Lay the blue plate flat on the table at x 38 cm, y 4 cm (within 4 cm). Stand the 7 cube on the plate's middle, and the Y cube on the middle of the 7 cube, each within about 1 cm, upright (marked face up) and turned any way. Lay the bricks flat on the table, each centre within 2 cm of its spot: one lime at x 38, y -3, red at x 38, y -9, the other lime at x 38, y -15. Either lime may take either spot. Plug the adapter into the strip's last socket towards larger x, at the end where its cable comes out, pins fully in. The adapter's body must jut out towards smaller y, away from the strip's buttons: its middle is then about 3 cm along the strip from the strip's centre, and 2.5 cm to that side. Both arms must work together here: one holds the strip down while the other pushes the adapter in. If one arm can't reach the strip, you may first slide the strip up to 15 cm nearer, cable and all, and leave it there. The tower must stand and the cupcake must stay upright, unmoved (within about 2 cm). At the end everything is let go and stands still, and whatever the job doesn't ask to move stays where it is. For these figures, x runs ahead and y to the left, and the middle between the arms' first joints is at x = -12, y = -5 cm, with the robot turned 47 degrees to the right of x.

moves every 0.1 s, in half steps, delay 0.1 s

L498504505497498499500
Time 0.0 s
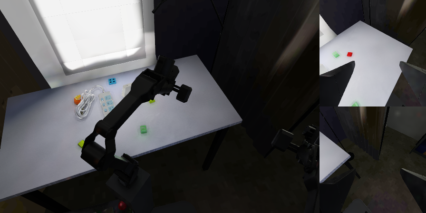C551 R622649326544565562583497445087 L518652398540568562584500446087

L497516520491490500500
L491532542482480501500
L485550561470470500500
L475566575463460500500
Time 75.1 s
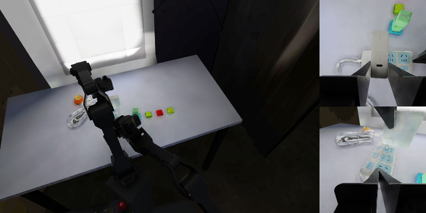C551 R447705386439542567573497568000 L437695409529594515537503407023

R500506500
R500506500
R498508501
R500510500
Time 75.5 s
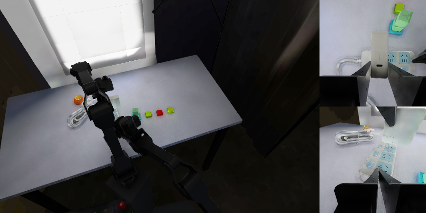C551 R446706386439542567573497568000 L437694409529594515537504407023

R500510500
R500512500 L500500500
R500514500
R500516500 L500502500
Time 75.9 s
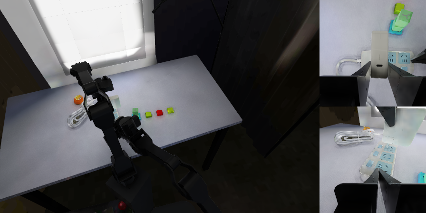C551 R446706386439541567573497568000 L437695409529594515537504407023

R502514499
R502512499
R502514499
R502514499
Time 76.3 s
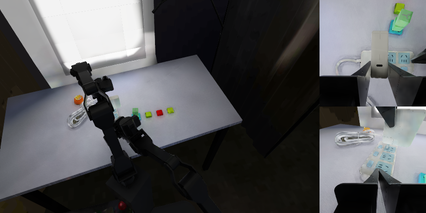C551 R446706387438540568573497568000 L437695409529594515537504407023

R502514499
R502512499
R502512499
R502512499
R501514497
R502512499
R501514497
R501512497
R502514499
R501514497
R501514497 L501500502
R501512497 L499502503
R502514499 L499506503
R502512499 L498508501
R502512499 L500506500
R502510499 L500506500
R502512499 L500508500
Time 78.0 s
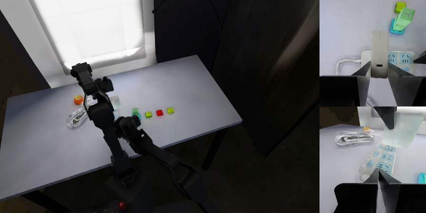C551 R446706387438540568573497568000 L436696409529594516537504407023

R502514499 L501508502
R501514497 L501506502
R502512499 L501506502
R501514497 L500506500
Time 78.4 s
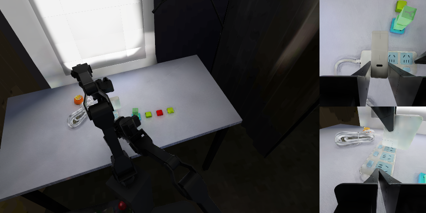C551 R446706387438540568573497568000 L436698409529594516537504407023

R501512497 L500506500
R501514497 L500508500
R502512499 L502506499
R502512499 L500506500
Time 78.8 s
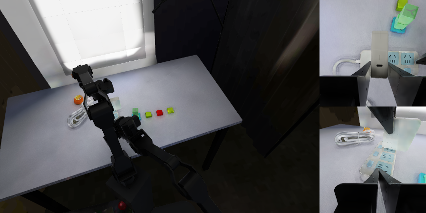C551 R446706387438540568573497568000 L436699409529594516537504407023

R501514497 L500508500
R502510499 L500506500
R502510499 L500506500
R502510499 L500506500
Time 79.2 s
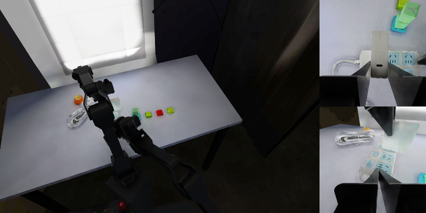C551 R446706387438540568573497568000 L436700409529594516537504407023

R502510499 L500506500
R502510499 L500508500
R502512499 L500512500
R502510499 L500500500
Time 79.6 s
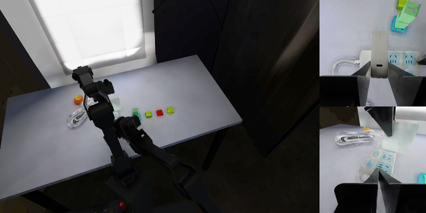C551 R446706387438540568573497568000 L437700409529594516537505407022

R502510499 L500500500
R502510499
R502510499
R502510499
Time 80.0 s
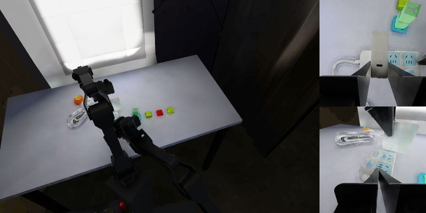C551 R446706387438540568573497568000 L436700409529594516537504407022

R502510499 L500504500501500502535
R502510499 L500502500503500501535
R502508499 L500502500500500500531
R502508499 L500500500500500500510
R502504499 L497492499
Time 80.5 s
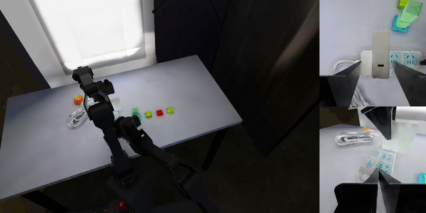C551 R446706387438540568573497568000 L436700409529594516537505407056

R502496499 L495486496
R502482499 L491472496
R504474498 L489466492
R504460495 L485456490
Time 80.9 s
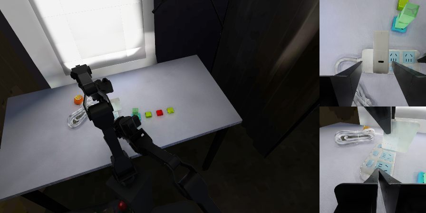C551 R447705386439543567573496568000 L435697409529594517538505407056

R506452494 L484452491
R509448491 L484450491
R509450491 L485452490
R506470494 L490472494
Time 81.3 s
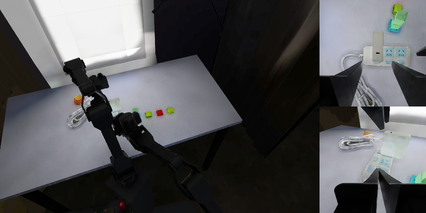C551 R448697385439543567573496568000 L432688407529594517538505407056

R502486499 L497490499
hold
hold
R500494500
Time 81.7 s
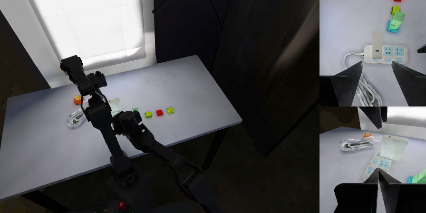C551 R448694384439543567573496568000 L431685406529594517537505407056

R500494500
R500496500
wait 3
R502490499500500500540
R503484496498500501540
R502484499501500502540
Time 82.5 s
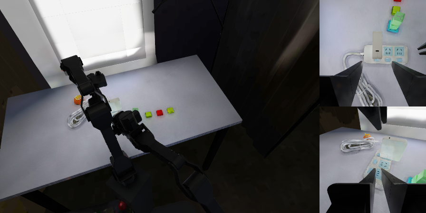C551 R449693384439543567573496568031 L431685406529594517537505407056

R500494500500500500519
hold
hold
hold
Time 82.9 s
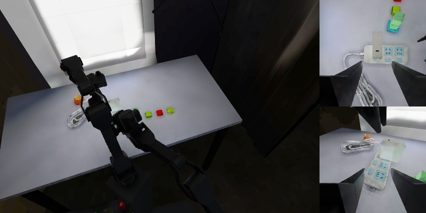C551 R449692384439543567573497568050 L431685406529594517537505407056

hold
hold
hold
hold
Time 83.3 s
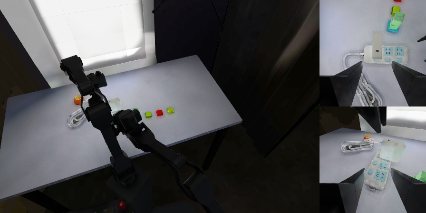C551 R449692384439543567573497568050 L431685406529594517537505407056

hold
hold
hold
hold
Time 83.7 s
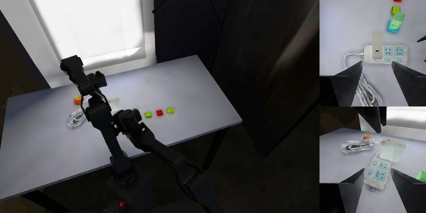C551 R449692384439543567573497568050 L431685406529594517537505407056

hold
hold
hold
hold
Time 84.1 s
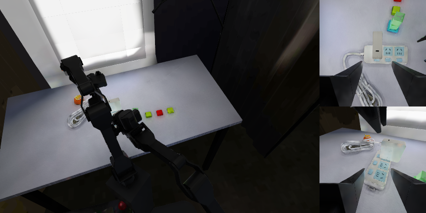C551 R449692384439543567573497568050 L431685406529594517537505407056

done
